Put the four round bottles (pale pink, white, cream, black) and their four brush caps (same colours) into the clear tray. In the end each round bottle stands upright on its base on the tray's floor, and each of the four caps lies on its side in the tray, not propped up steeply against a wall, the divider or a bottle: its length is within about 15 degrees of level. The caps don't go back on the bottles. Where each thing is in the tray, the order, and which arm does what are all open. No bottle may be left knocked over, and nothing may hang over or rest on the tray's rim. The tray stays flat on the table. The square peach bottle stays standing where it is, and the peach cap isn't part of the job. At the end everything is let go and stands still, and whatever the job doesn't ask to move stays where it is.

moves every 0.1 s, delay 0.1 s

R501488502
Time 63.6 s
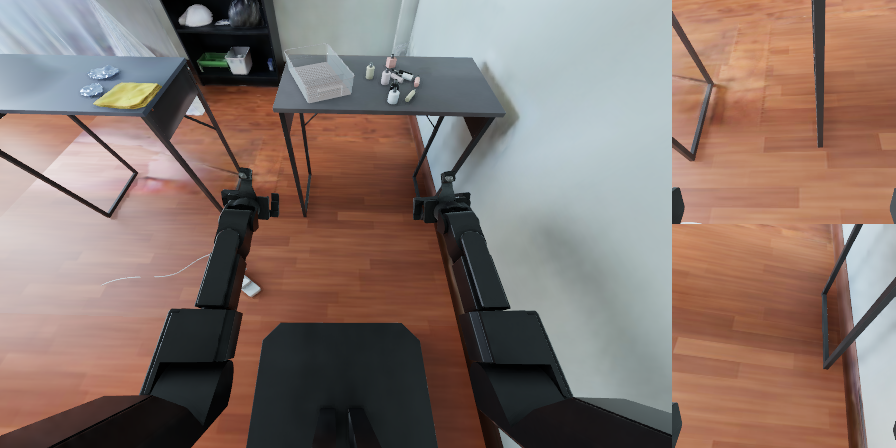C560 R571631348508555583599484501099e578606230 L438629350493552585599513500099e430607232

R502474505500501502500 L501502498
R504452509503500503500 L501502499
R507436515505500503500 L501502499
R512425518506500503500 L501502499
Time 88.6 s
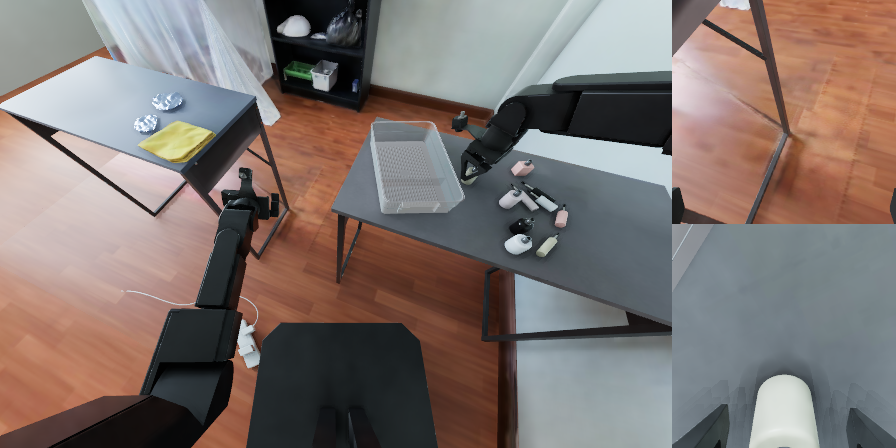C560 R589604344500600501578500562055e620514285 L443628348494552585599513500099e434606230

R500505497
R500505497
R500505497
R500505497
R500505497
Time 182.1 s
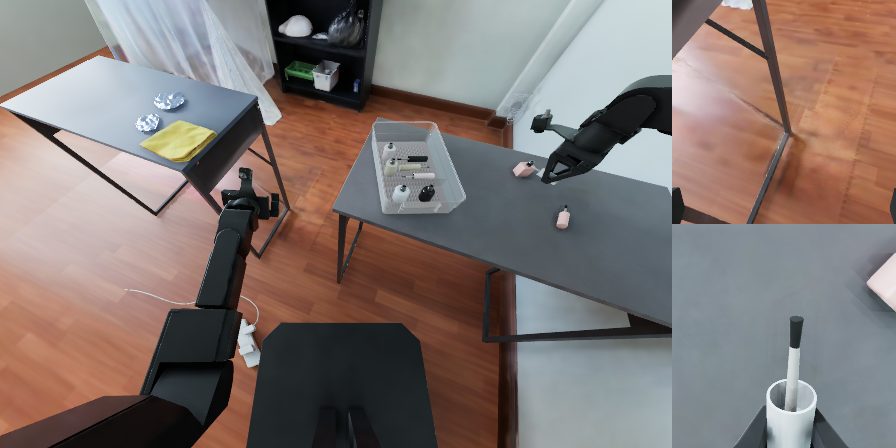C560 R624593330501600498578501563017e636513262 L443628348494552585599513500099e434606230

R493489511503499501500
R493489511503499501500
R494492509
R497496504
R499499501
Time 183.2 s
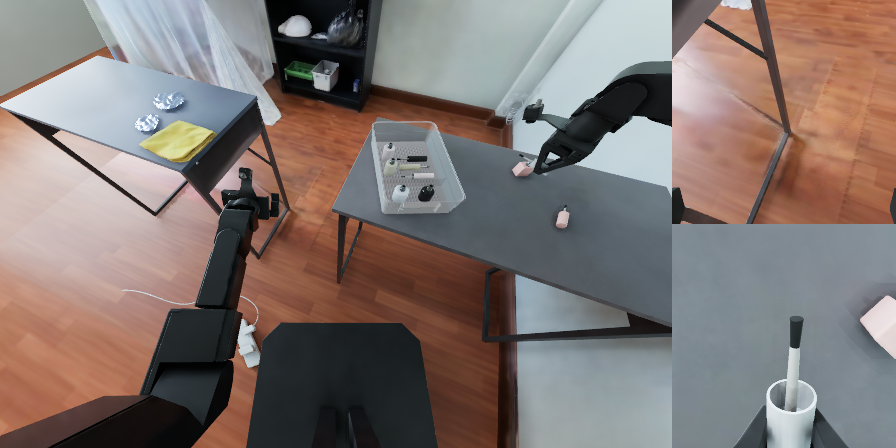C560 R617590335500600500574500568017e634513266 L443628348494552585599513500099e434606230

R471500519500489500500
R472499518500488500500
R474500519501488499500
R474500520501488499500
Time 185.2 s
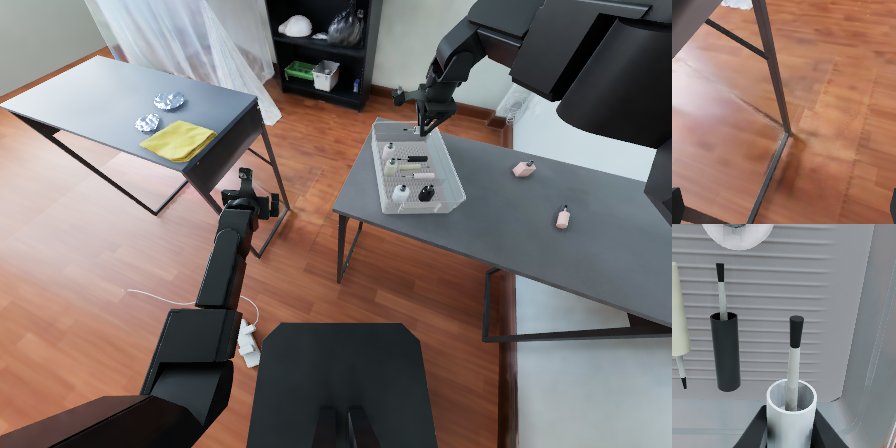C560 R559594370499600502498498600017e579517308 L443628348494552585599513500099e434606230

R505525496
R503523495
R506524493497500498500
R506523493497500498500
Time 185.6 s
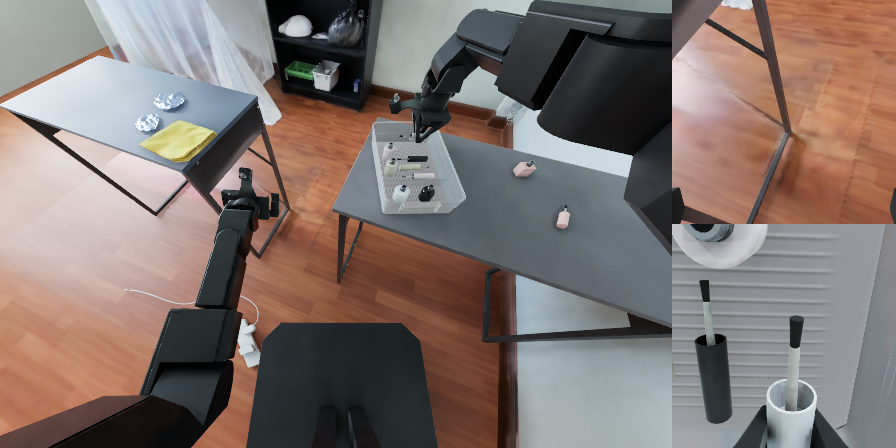C560 R558598371498600502499498600017e576519308 L443628348494552585599513500099e434606230

R506520494498500497500
R505520494498500497500
R505521493497500498500
R505521493497500498500
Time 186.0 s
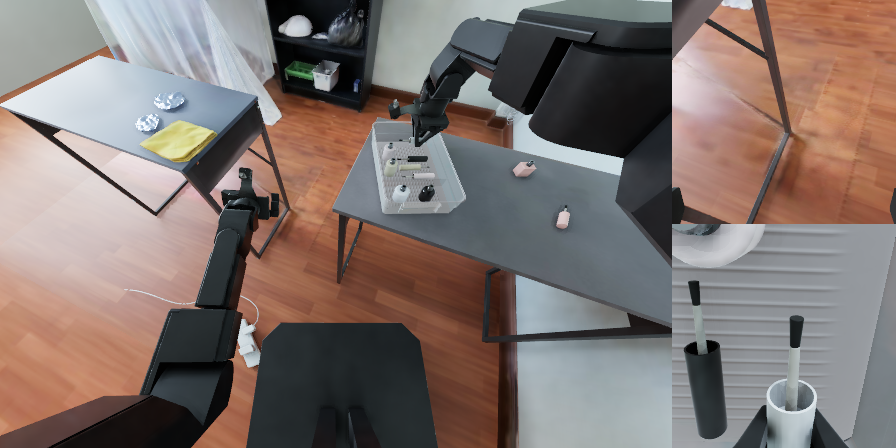C560 R559602371498600502499498600017e574521309 L443628348494552585599513500099e434606230

R505517493498501498500
R507514493498501498500
R504513492e498505500
R507513493e498504500
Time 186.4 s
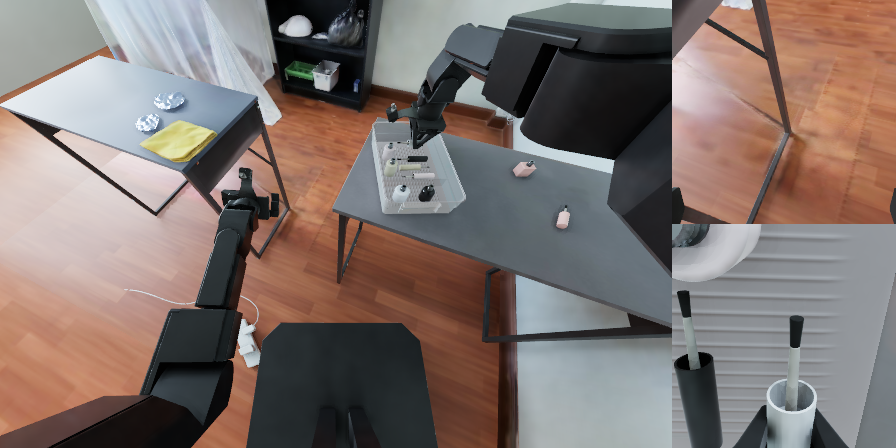C560 R558604371498600502499498600017e571522309 L443628348494552585599513500099e434606230

R512510494498499496500
R507508496
R503507496
R504507496
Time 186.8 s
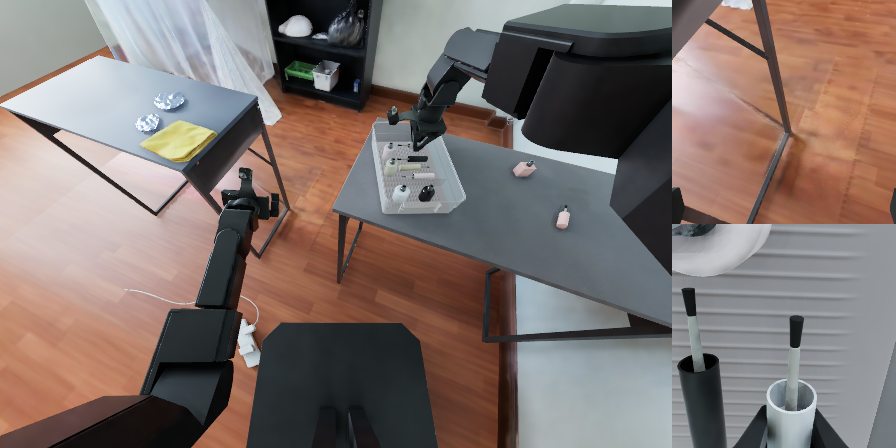C560 R559605370499600501498499600017e571522309 L443628348494552585599513500099e434606230

R502505497
R503503498
R503501500
R502501500
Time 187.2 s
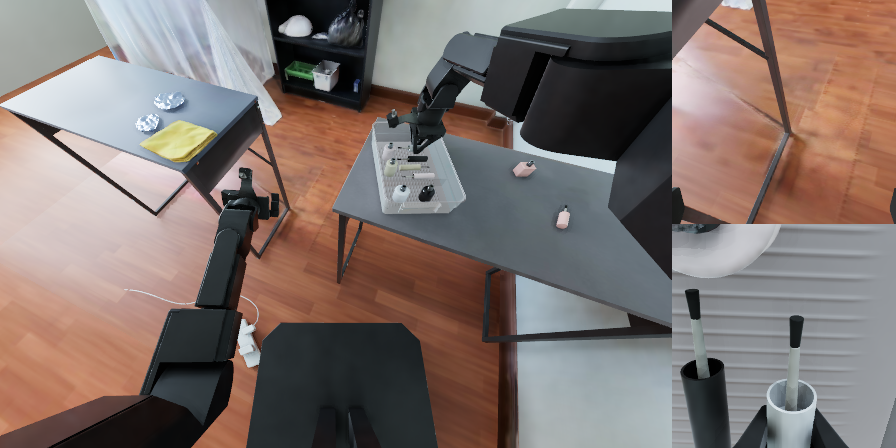C560 R559607369499600500499500600017e571523309 L443628348494552585599513500099e434606230

R503500500
R501500500
hold
hold
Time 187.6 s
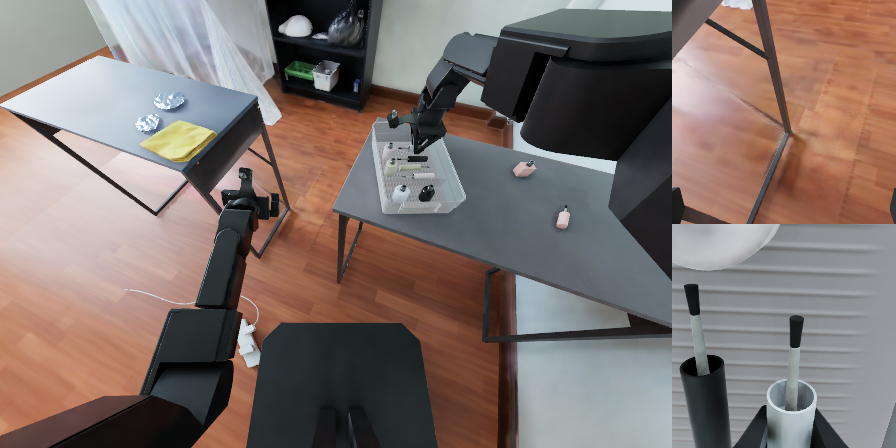C560 R560607369500600500498500600017e571523309 L443628348494552585599513500099e434606230

hold
R501499500500500500514
R500498500500500500510
R500488502500500500506
R499477503
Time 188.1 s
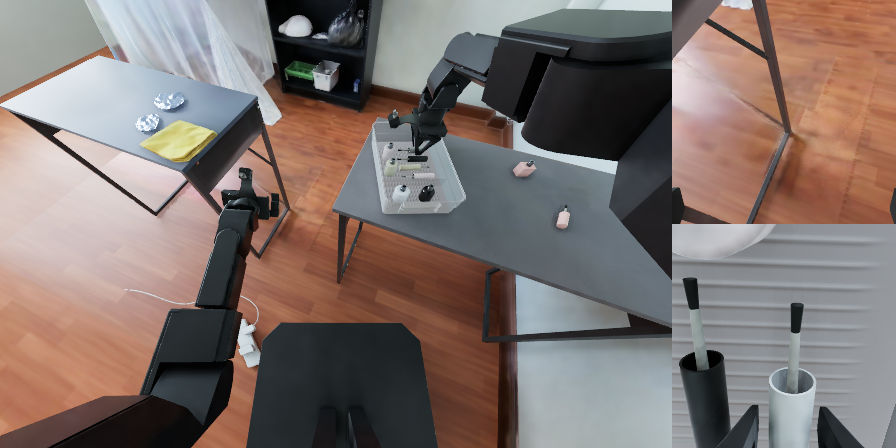C560 R560607369500600499499501600027e571522309 L443628348494552585599513500099e434606230

R498460508
R498443514503500501500
R497436517505500501532
R497441515504500501532
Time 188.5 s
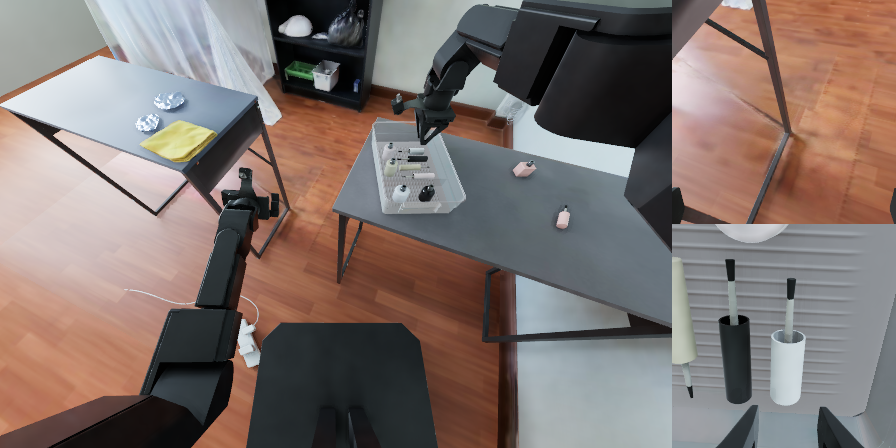C560 R560594369501600497498503600034e572517309 L443628348494552585599513500099e434606230

R501455510502500501530
R500464511503502500514
R492477508503500500507
R488487505
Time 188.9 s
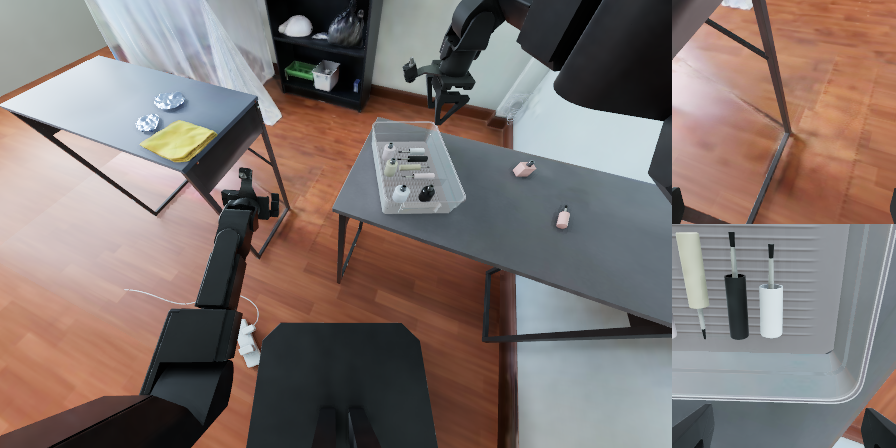C560 R563581372501600498500502600069e572509309 L443628348494552585599513500099e434606230

R491492503
R492493503e491494501
R493493503e491494501
R497491503501498497500
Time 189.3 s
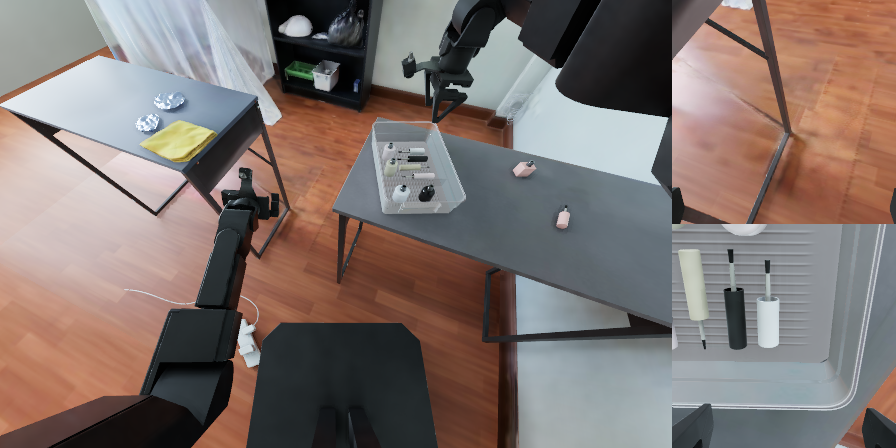C560 R562579372498600499501501600070e571508309 L443628348494552585599513500099e434606230

R491492503
R491496502
hold
R504499501
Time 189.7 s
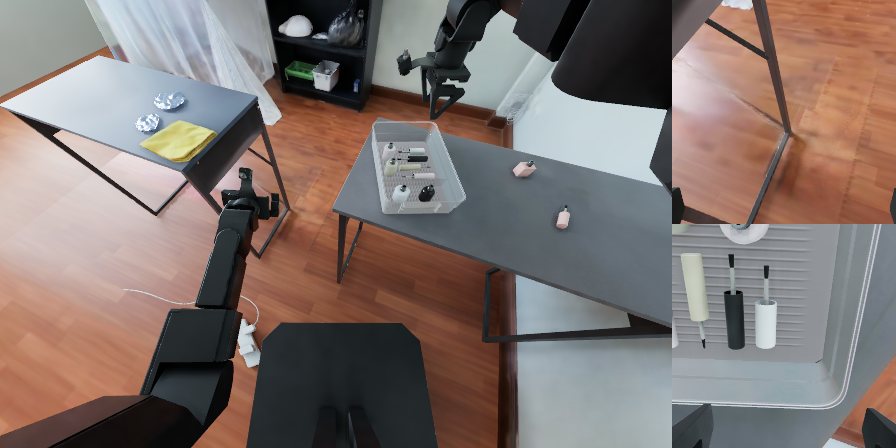C560 R559577373500600499498501600070e569507309 L443628348494552585599513500099e434606230

R504500501
R504500501
Re504501500
Re504501500
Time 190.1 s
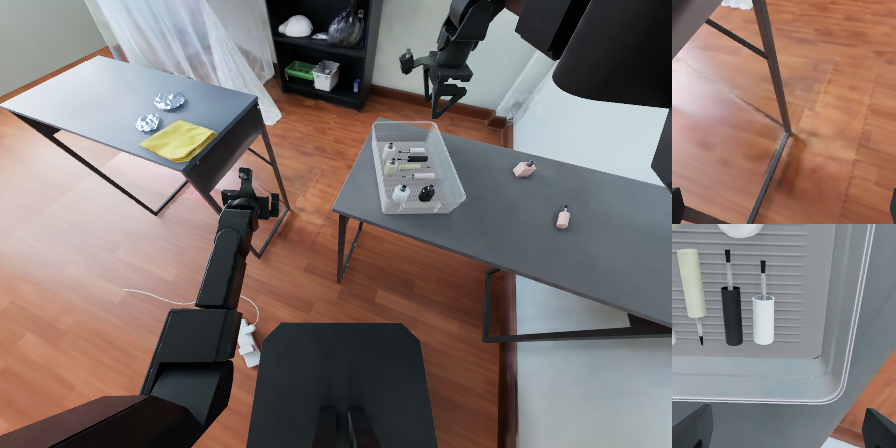C560 R560577373500600500499500600070e569507309 L443628348494552585599513500099e434606230

R492502499500500504500
R499504498
R502504498
R503503499
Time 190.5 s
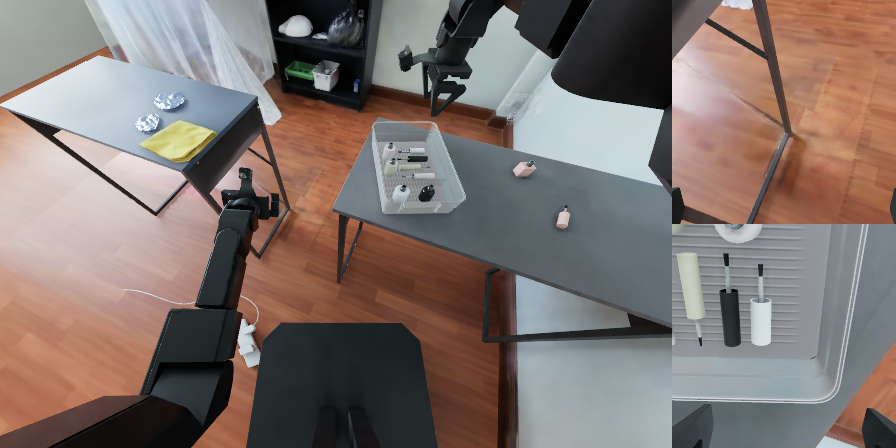C560 R560576374500600500499500600070e569507309 L443628348494552585599513500099e434606230

R500503499
R501503499
R500503499
R502503499
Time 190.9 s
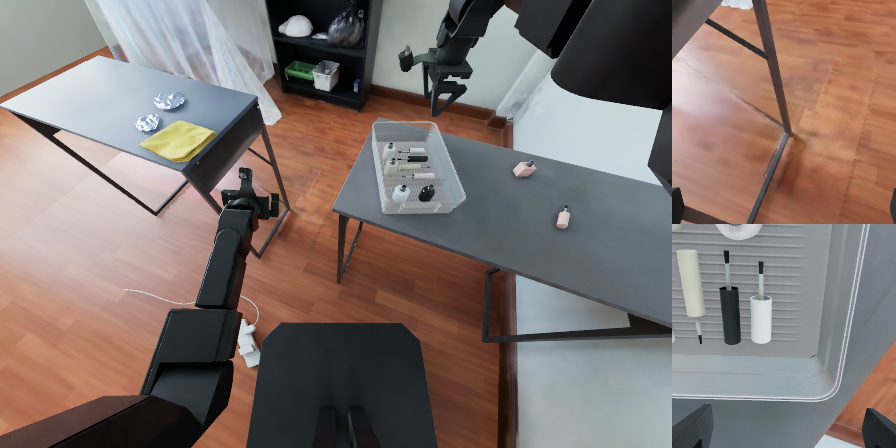C560 R560576374500600500498500600070e570507309 L443628348494552585599513500099e434606230

R502503499
R502501499
R502501500
hold
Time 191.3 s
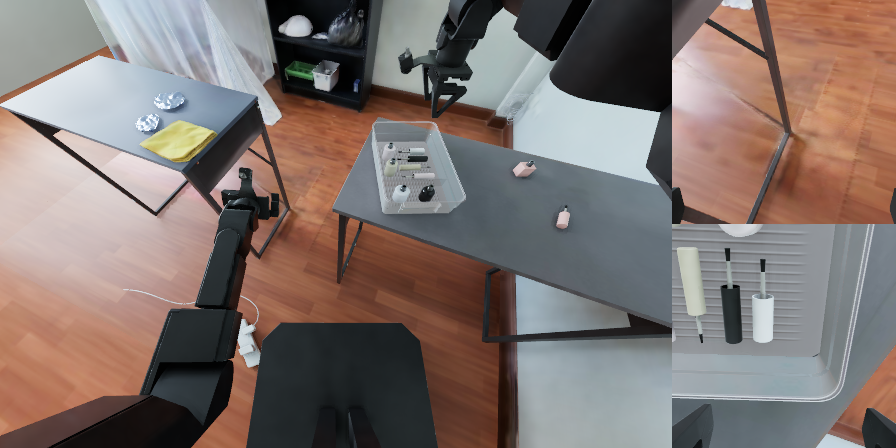C560 R560577373500600500499500600070e570507309 L443628348494552585599513500099e434606230

hold
hold
hold
hold
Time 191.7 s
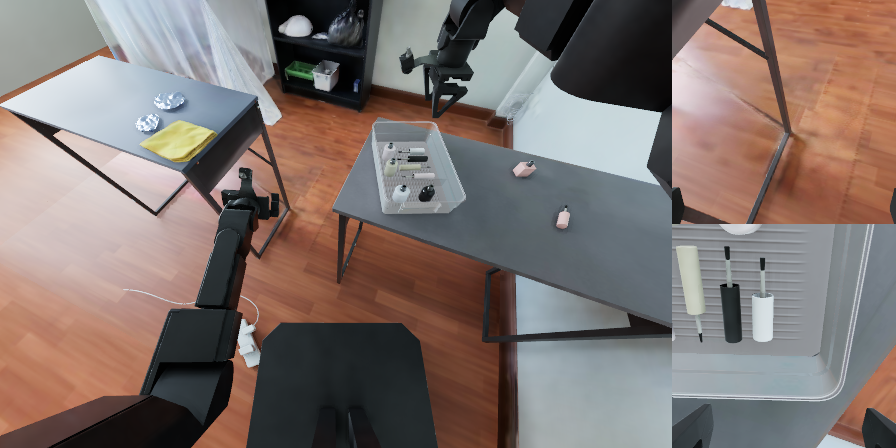C560 R560577373500600500499500600070e570507309 L443628348494552585599513500099e434606230

hold
hold
hold
hold
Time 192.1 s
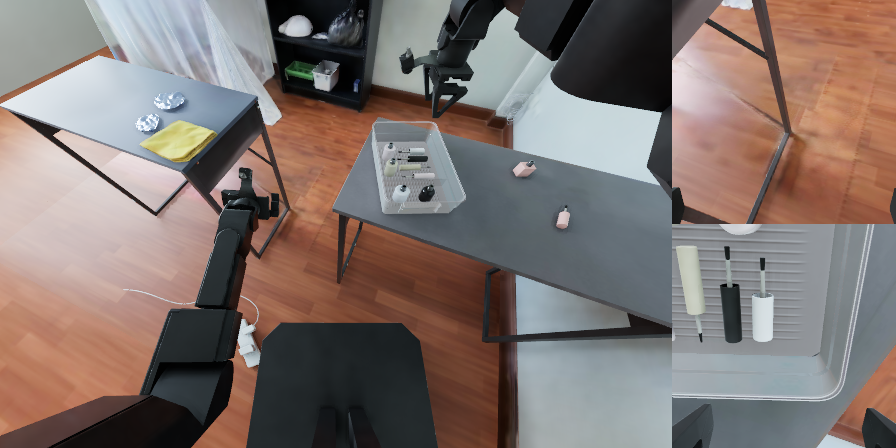C560 R560577373500600500499500600070e570507309 L443628348494552585599513500099e434606230

hold
hold
hold
hold
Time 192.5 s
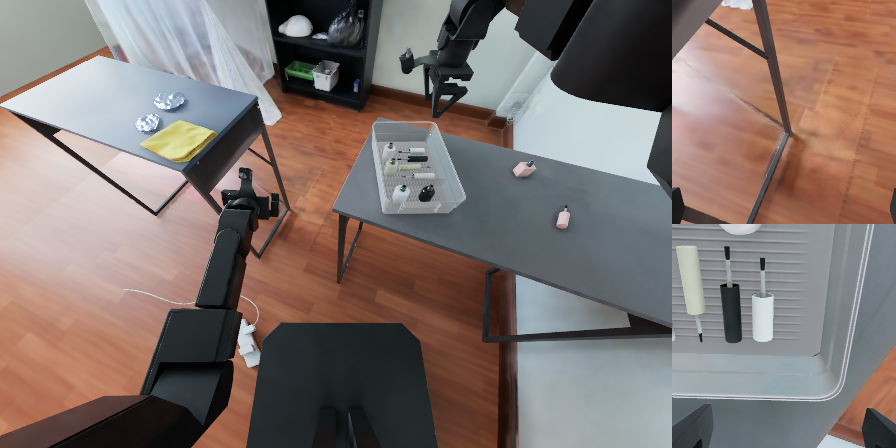C560 R560577373500600500499500600070e570507309 L443628348494552585599513500099e434606230

hold
hold
hold
hold
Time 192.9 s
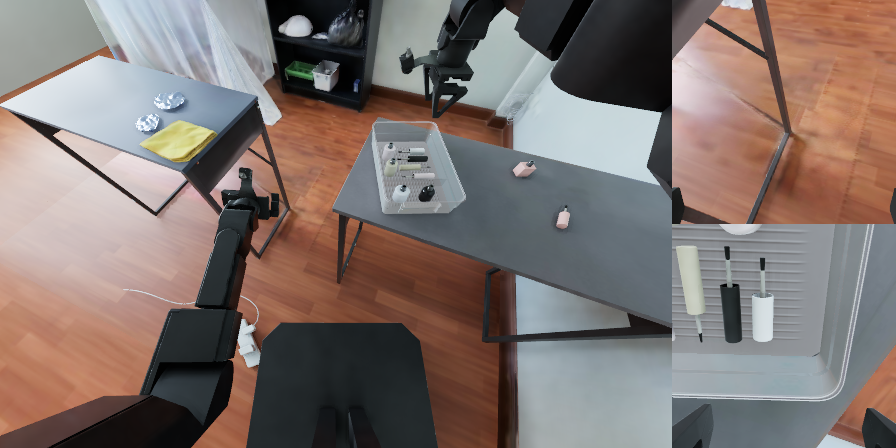C560 R560577373500600500499500600070e570507309 L443628348494552585599513500099e434606230

done
